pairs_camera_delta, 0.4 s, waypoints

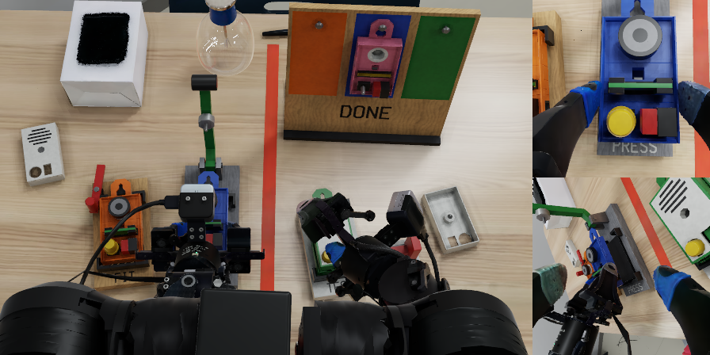R 67 63 918, -45 -31 84, 50 69 52, 71. L -85 72 1002, 1 -33 94, 100 0 -1, 60. Camera 1012, 0 -42 -91

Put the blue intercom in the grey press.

R: position x=+0 y=+0 z=+0 grip=+1 | L: position x=+2 y=+4 z=+14 rotation rx=+0.3 ry=+0.3 rz=+0.0 grip=-41
